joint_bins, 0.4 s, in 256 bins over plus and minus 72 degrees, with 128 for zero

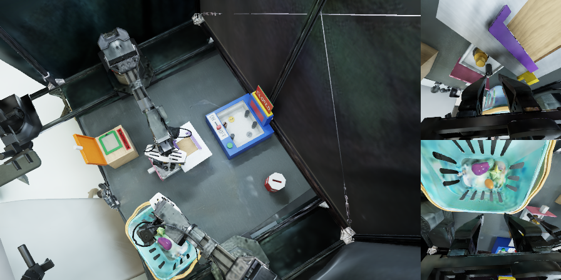R joints 22 -9 26 1 73 -80, -112 -198 161, -1 -2 -100, -21 98 -2, 46. L joints -2 22 2 -10 54 -137, -62 -15 79, -14 -18 -97, 74 -67 2, 28. Camera -33 -301 1193, 15 26 -95, 86 -50 0

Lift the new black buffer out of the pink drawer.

112 132 122 129 130 114 199 128 128 128 128 128 128 118
